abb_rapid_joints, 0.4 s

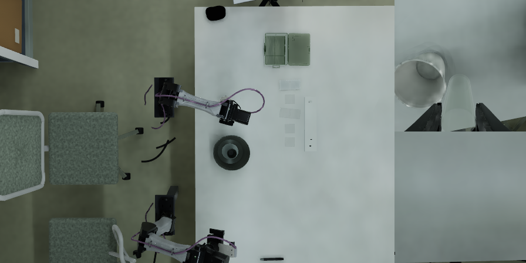R joints -14 74 90 -78 -6 -11, 272 -358 309, 47 0 -88, -3 -100 -1, 90. L joints -17 96 85 -72 0 -2, 316 215 183, 12 -3 -99, -26 -97 0, 22. Camera 173 176 1987, -1 -2 -100, 100 0 -1
T_ROB_R: MoveAbsJ [-13.7,73.8,89.6,-78.4,-6.4,-10.7], vmax, fine, tool0;
T_ROB_R: g_MoveTo 89.6;
T_ROB_L: MoveAbsJ [-16.7,96.0,85.4,-72.2,0.0,-1.8], vmax, fine, tool0;
T_ROB_L: g_MoveTo 22.4;

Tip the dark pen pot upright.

T_ROB_L: MoveAbsJ [-26.1,102.9,94.3,-74.4,-0.2,-3.3], vmax, fine, tool0;
T_ROB_L: g_MoveTo 17.6;
